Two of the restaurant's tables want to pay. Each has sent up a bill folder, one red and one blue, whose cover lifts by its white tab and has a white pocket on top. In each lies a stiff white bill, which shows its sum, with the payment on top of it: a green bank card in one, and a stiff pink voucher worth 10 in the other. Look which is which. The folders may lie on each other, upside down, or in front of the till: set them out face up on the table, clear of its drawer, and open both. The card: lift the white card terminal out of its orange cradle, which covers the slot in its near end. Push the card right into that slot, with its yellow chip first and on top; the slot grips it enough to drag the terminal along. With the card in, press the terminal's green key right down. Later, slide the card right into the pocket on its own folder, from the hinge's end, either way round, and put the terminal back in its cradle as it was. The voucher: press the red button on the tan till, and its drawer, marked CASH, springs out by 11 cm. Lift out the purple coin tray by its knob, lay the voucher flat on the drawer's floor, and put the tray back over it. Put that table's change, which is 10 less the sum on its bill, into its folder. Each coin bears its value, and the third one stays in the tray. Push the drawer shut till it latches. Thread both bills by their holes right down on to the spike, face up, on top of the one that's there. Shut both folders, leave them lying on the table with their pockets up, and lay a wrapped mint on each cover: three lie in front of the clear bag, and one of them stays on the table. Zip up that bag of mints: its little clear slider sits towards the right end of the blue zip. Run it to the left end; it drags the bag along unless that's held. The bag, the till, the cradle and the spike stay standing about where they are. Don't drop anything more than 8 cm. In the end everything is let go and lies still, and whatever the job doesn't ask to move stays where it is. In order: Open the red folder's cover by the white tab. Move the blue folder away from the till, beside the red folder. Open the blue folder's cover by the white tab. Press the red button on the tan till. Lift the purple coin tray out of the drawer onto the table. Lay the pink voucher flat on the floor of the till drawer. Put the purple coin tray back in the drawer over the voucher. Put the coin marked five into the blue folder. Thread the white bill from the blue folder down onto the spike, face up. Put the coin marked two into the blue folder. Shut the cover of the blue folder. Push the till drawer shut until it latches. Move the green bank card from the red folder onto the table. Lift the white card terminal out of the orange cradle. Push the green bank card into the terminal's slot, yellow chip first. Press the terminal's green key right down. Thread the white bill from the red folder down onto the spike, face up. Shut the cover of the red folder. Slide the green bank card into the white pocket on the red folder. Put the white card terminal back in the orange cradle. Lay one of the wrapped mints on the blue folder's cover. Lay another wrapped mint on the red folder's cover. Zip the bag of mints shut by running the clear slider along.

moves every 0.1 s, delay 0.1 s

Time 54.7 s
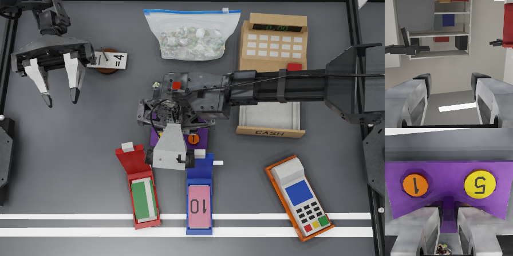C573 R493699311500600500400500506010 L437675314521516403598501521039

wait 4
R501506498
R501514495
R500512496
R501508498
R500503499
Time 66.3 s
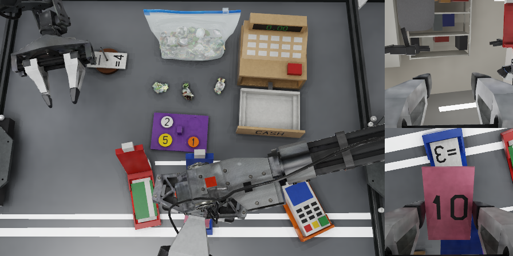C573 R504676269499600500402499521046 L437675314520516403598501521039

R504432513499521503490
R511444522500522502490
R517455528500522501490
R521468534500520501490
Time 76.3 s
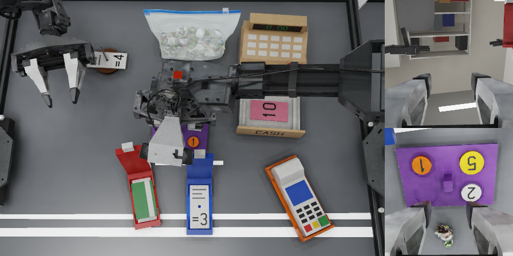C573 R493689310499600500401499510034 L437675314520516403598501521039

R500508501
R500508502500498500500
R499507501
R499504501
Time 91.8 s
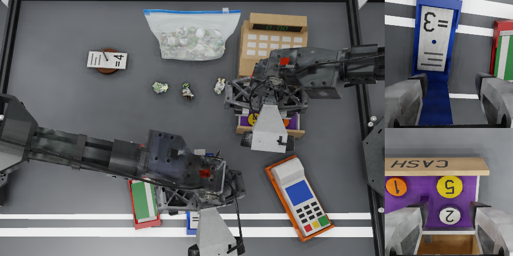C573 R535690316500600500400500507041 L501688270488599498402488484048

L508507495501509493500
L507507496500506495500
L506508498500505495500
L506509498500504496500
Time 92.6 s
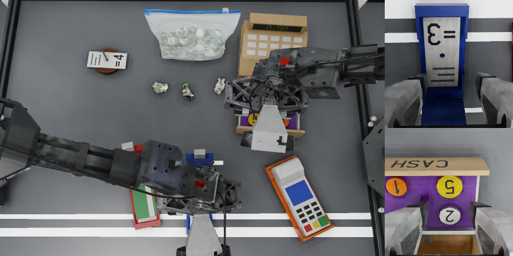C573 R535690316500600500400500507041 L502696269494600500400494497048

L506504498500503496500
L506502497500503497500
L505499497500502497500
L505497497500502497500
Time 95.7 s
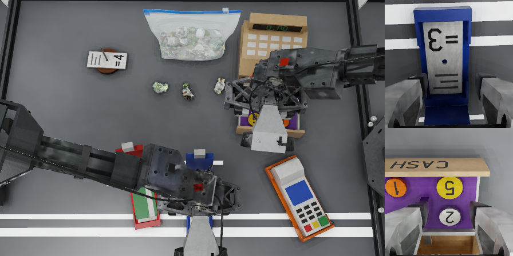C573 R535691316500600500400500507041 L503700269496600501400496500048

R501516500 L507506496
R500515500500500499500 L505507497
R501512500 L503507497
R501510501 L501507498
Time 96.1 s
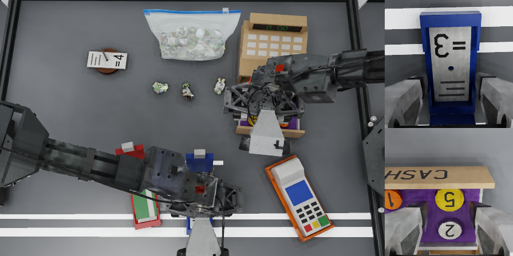C573 R535697316500600499400500507041 L504703268498600500400498500048

R501511500 L501506499
R501510501 L501505500
R501506501 L501505500
R501504501 L502506499
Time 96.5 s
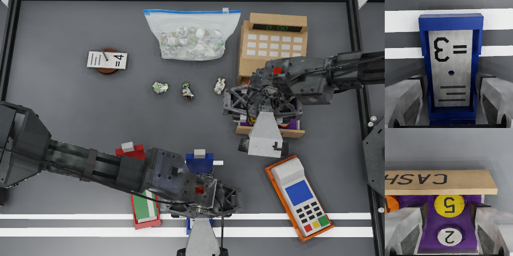C573 R535699316500600499400500507041 L504705268498600500400498500048

R500503501 L502504499
R500502501500500500500 L501503499
R499502501500500500460 L501504500
R500502501500499500460 L501504500500499501500
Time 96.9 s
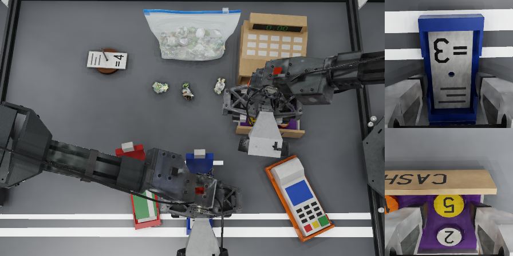C573 R535699316499600500400499507035 L504705268498600500400498500048

R500502501500499500471 L501504500
R500502501500500500471 L501503500
R500502501500500500471 L501504500500499500460
L501504499500499500460
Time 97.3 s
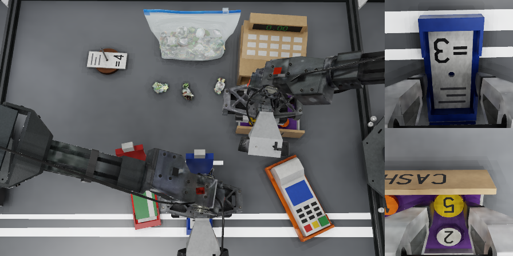C573 R535699316499600500400499507029 L504705268498600500400498499043

R500502501 L502504499500499499462
R501502501 L502504499500500499462
L502504499500500499462
R500502501 L501504499
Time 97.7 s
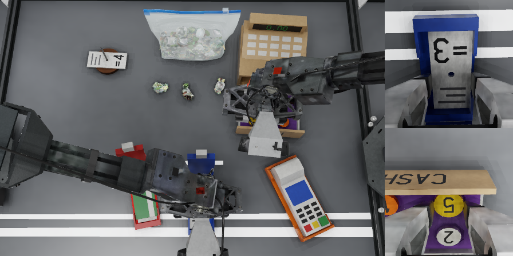C573 R534699316499600500400499507029 L504705268497600500400497499039

R500502501 L501504499
L501504499
L501504499
R500502501 L501504499
L501504500
R500502501 L501504499
L501504500
L501504500
L501504499
L501504500
R501502500 L501504499
R501502501 L501504499
R500502501 L501504499
R501502500 L501504499
R500502501 L501504499
L501504499
L501504499
L501504499
L505491498499500498490
L509477498499500495490
R499486501 L509475498499500495490
R498472501501500502490 L509472498499500495490
R496466502 L509475499499500496490
R508459495501499503490 L502463498499500497490
R523456488500498501490 L494451497500501497490
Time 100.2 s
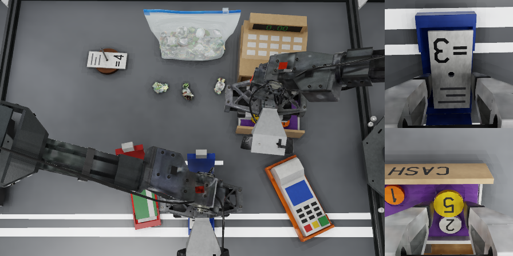C573 R535692315499600500400499507029 L504701268497600500400497499039

R529455474 L481439496499503497490
R528458463500497499490 L467438494499504497490
R511472459 L466446496500504497490
R494484460 L469454496500504498490
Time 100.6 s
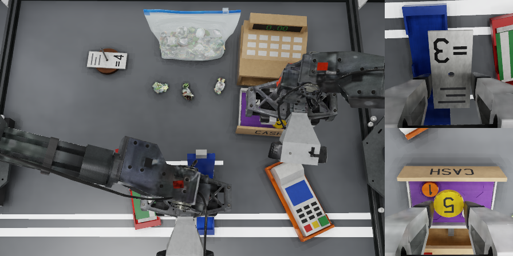C573 R543679309498600500400498505029 L498687268498600500400498501039

R484491463499498500490 L472460496500504499490
R483492474 L481470498
R480495475 L481470498499502498490
R476498473 L478468499499503498490
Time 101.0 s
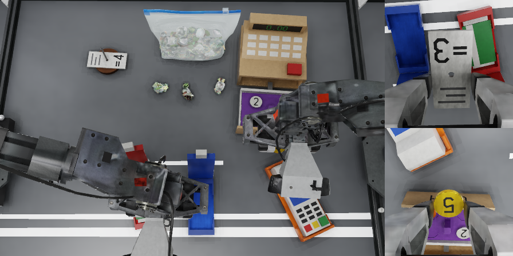C573 R541675295499600499400499502029 L488674267498600500400498504039

R472499467 L474464499500504499490
R478498474500498501490 L481471498500503499490
R475501478 L480474503
R471504479 L476475509500503499490
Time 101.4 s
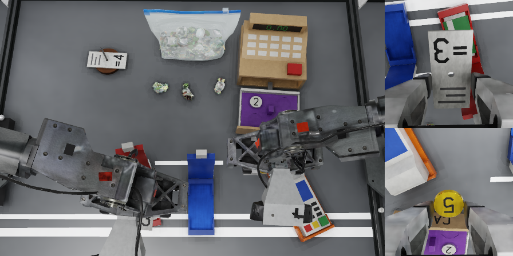C573 R533676285500600500400500501029 L479663267498600500400498507039

R466507476 L472470513500503499490
R474504481500499502490 L480478511
R472506485 L481483519500502499490
R468511488499499502490 L479487527
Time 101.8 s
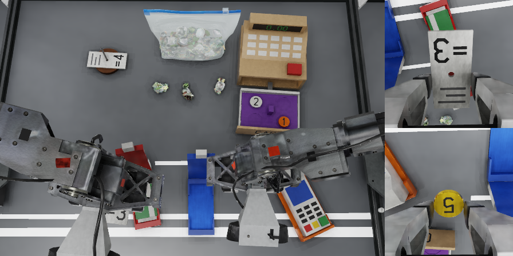C573 R525680279500600500400500500029 L470656269498600500401498511039

R463514488 L475486533500502500490
R471509490 L483489525
R472510491 L485494527
R470512491500499502490 L484498531500502500490
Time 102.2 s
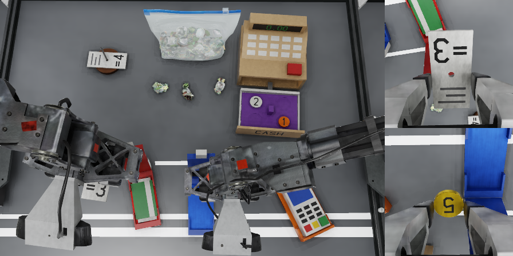C573 R516686276500600500400500499029 L463651278499600500401499514039

R467516491 L481499538
R473510493 L486499531500500500490
R481510495 L486500531500501500490
R486512497 L485501533
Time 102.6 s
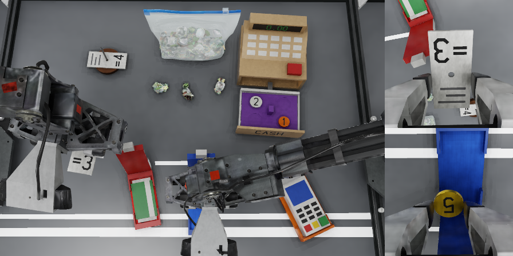C573 R508693273501600500400501499029 L457651289498600500401498517039

R488516497 L482502539500501500490
R489510497500500503490 L487501530
R491501498500500503490 L487502530500501500490
R493496499 L486503533
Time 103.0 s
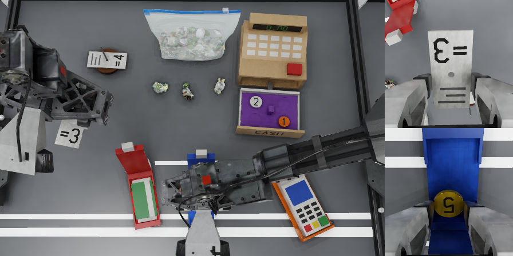C573 R506699273501600500400501498029 L451651300499600500402498520039

R494493499 L483503540500501501490
R494493499 L487503532
R495494500 L491508531500501501490
R497496501 L495512534499502501490
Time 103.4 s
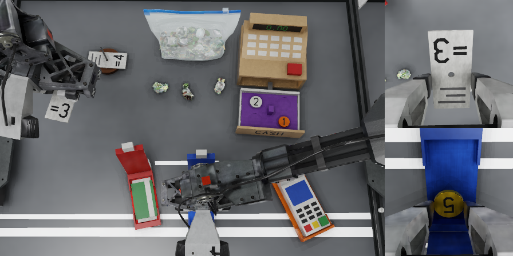C573 R505700273500600500400500498029 L446651311498600500402498522039

R498496501500500501490 L495516541499502501490
R499496501 L496514533
R500497501 L502517530500501501490
R499496501 L509520531
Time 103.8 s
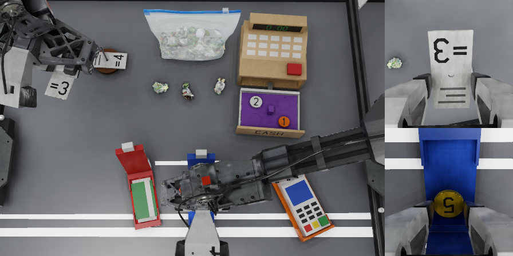C573 R505700273500600500400500498029 L444654321499600500403499525039

R499496501 L513524536500502500490
R499496501 L511517530
R499495502 L514517527500501499490
R499496501 L519521526500502500490
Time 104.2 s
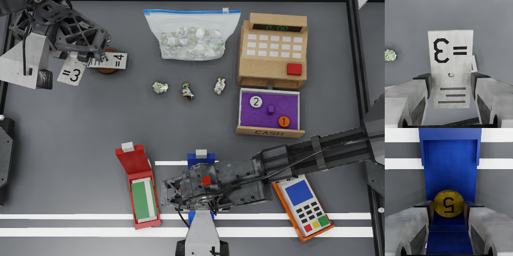C573 R505700273500600500400500498029 L447661330498600500404498528039

R499496501 L523526530501502500490
R499496501 L517519524
R499496500 L517519524501501499490
R498496501 L518521526500502499490
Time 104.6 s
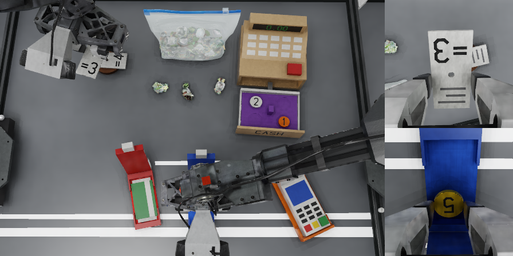C573 R505700273500600500400500498029 L452669337498600500405498530039

R498496501 L520522527
R498496500 L517519524501501499490
R498496501 L513517519
R498496500 L510515514
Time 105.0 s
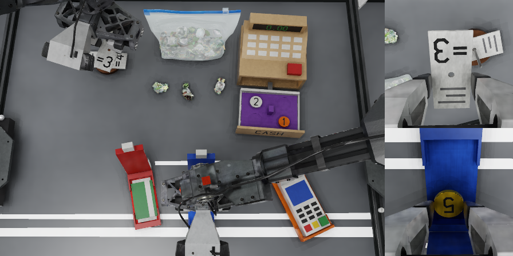C573 R505700273500600500400500498029 L458677345498600500406498533039

R498496500 L508513512500501500490
R498496501 L506510511
R498496500 L506508511
R499496500 L505507510
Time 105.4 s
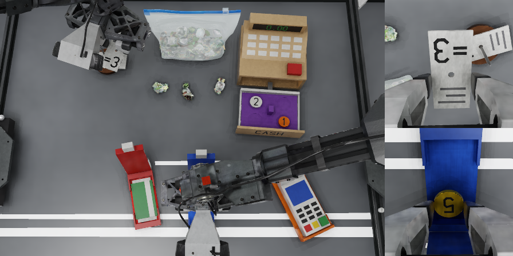C573 R505700273500600500400500498029 L460681346498600500406498534039

R498496501 L505507509
R498496501 L504507509
R498496501 L504506510
R498496501 L503503509
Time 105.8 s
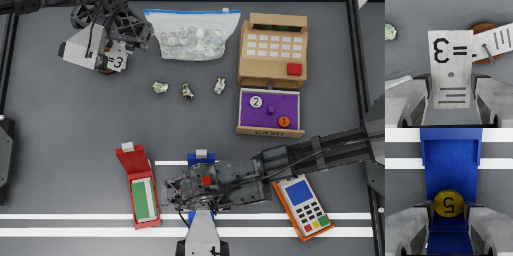C573 R505700273500600500400500498029 L462684348498600500406498534039

R498496501 L503501507
R499496500 L502500506
R499496500 L502500506
R498496501 L501499506
R498496501 L501499506
R498496500 L501500506
R498496500 L501500506
R499496500 L501500505
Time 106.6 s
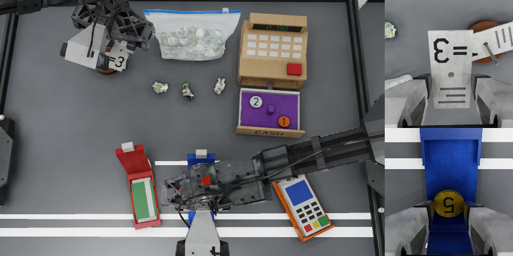C573 R505700273500600500400500498029 L462684348498600500406498534039

R498496501 L501500504
R498496500 L501500503
R498496501 L501499502
R498496500 L502499502
R498496501 L501499502
R498496500
R498496501 L501500502
R498496500
R498496501 L501500502
R498495500
R498496500
R498500503 L490498503
R498505503 L479498504501500499490
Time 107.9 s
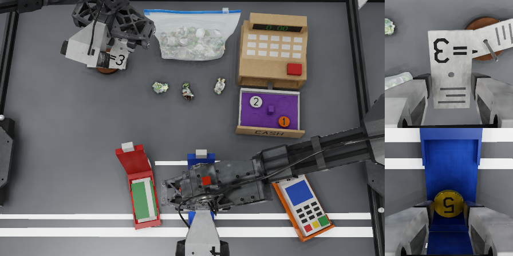C573 R505700273500600500400500498029 L462684350498600500406498534039

R498510504 L471499505
R499514505 L469500505502499500490
R500510504 L474503503
R500506504 L479507501
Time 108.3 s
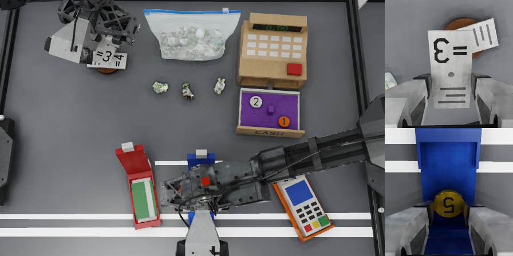C573 R505702273499600500400499498029 L455685352499600501406499534039

R500502503 L488505499
R501502501 L493501498
R500501501500501499514 L497501498
R501502502500501499508 L499502497500501501490
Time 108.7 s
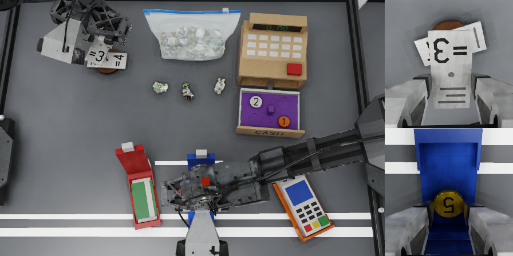C573 R505703273499600500400499498030 L451687353499600502406498533039

R500500501500501500506 L499502497
R499500502 L498501497
L499501497
R499500502 L499501497
R498485501500500501500 L499501496
R495470501499500503500 L499502495
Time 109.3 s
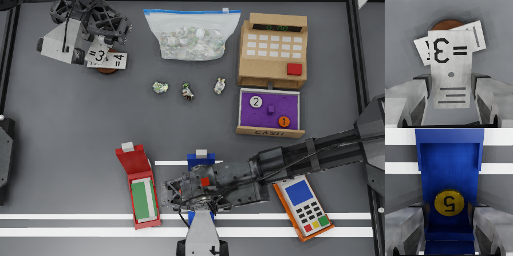C573 R505703273500600500400500498037 L451687353499600502406498533039

R492457501499500504500 L499501497
R491450501499501505500 L498502497
R493447503499502504500 L499502496
R495448503499502503500 L499501497
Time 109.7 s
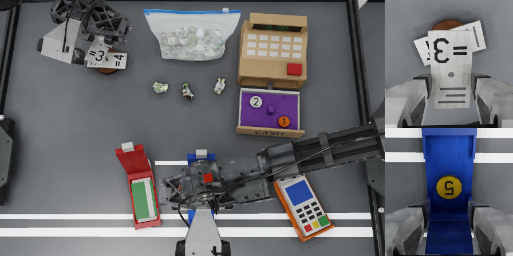C573 R505693273499600499400499497037 L450687353499600502406498533039

R496449504499502502500 L498501497
R497449504500503502500 L499501496
R498448504499502503500 L499501496
R497460504499502503500 L499501496
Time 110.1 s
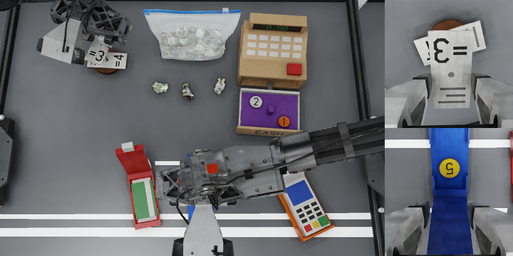C573 R505680273499600500400499498037 L450687353499600502406498534039

R503465512500502502500 L498501497
R508466519 L498502496
R512463525500502502500 L498502497
R514470531500503502500 L499502497
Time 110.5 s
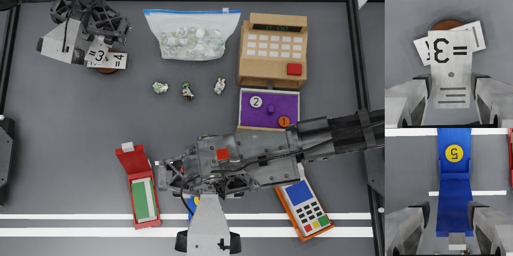C573 R507669276499600500400499500037 L450687353498600502406498534039

R518480535 L499501497
R521487539 L499501497
R515491528 L498501497
R514494527 L499501497
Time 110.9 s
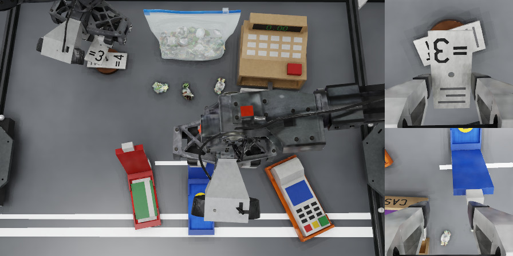C573 R513661288498600500400498502037 L450687353498600502406498534039

R517498529 L499501497
R520498536500502501500 L499501497
R515498528 L499501497
R515498528 L498501497
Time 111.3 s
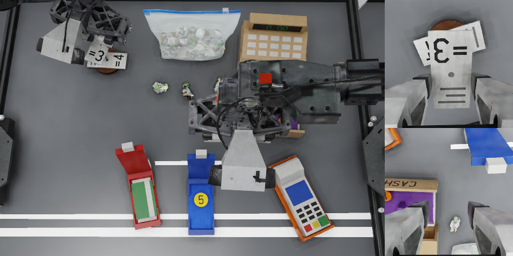C573 R519661298498600500400498503037 L450687353498600502406498534039

R517500530 L499501497
R520500536 L498502497
R515500529 L498502497
R515501528501502500500 L499502497
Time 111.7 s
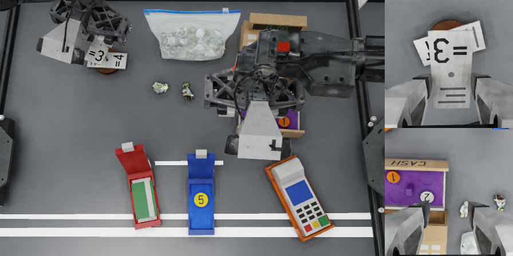C573 R525661308498600499400498503037 L450687353498600502406498534039

R517504529 L499502498
R521506535500502500500 L499501497
R515504528 L499501497
R512514523 L499502497
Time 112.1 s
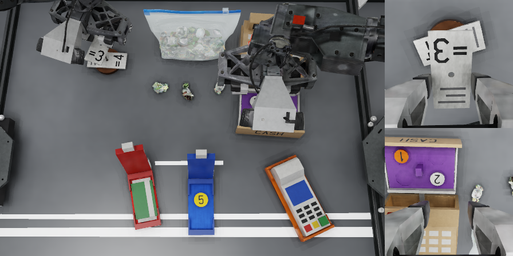C573 R530662316498600500400498503037 L450687353498600502406498534039

R511524519500501499500 L499502497
R512532521 L499501497
R511526518500502498500 L499501497
R506530511 L499502497
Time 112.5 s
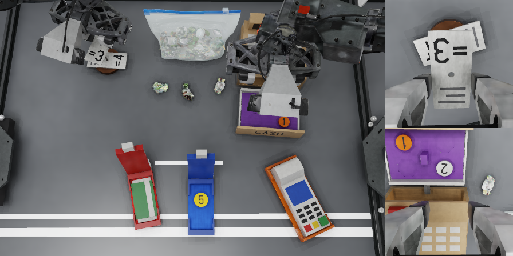C573 R534669325498600500400498505037 L450687353498600502406498534039

R503534503 L499501497
R502536502499501499500 L499501497
R501530501 L499501497
R501526500 L499501498
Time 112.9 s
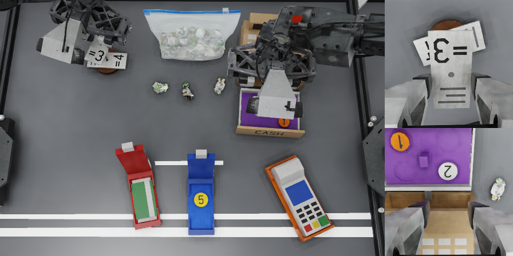C573 R535679326499600500400499506037 L450687353498600502406498534039

R501521500 L498502498
R501518500 L499501498
R501515500 L499501498
R502514500
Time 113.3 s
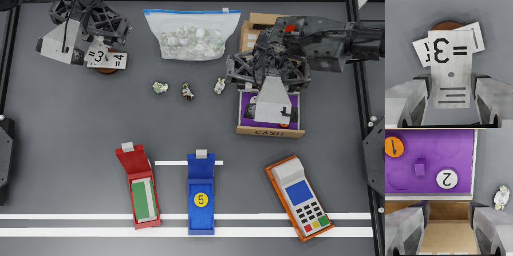C573 R535685326499600500400499506037 L450687353498600502406497534039

R502513500
R502513500 L500501498
R501513500
R501510500
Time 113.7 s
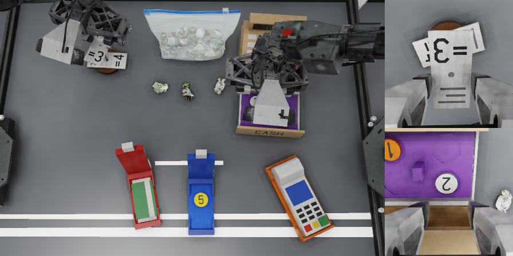C573 R535688326498600500400498506037 L450687353498600502406497534039

R502507500
R502505500
R502504500
R502504499
R502504500
R502504499
R502504500
R502504500
R502504499
R502503500
R502504500
R501503499
R502503500
R502503500
R502504499
R502503500
R502504500 L500500501
R501503500
R502504500 L499505500
R501503500 L498509498499500501490
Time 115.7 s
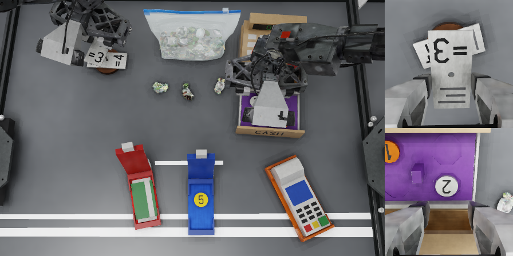C573 R535689326499600500400499506037 L450687353498600502406497534039

R501503500 L497510499
R501503500 L497512498
R501502500 L498512499
L499510499
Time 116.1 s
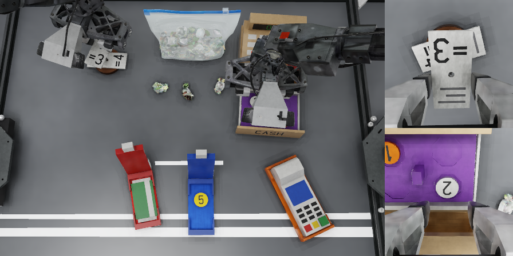C573 R535690326499600499400499506037 L450690352498600502406497534039

L498508499
L498505499
L500502500
L501501502500499500490
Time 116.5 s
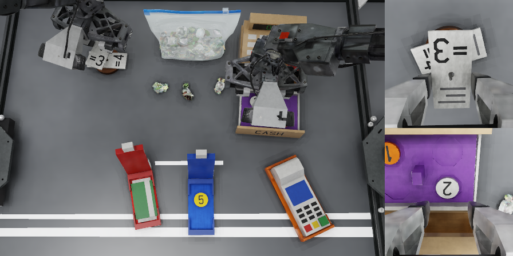C573 R535690326499600499400499507037 L450691352498600502406497534039

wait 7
L501499501
hold
hold
R501509499 L499510499499500500490
R502520497501499500500 L497521498498500501490
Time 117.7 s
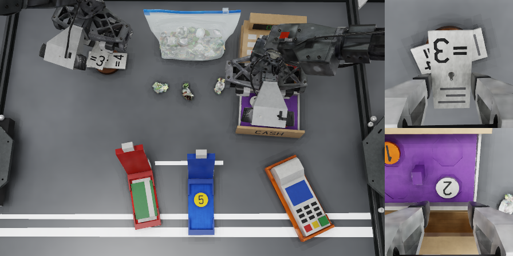C573 R535690326499600499400499507037 L450692353498600502406497534039

R503522499 L496527498
R502519500 L495529497498501501490
R502515500 L495526496
R501514500 L496522496
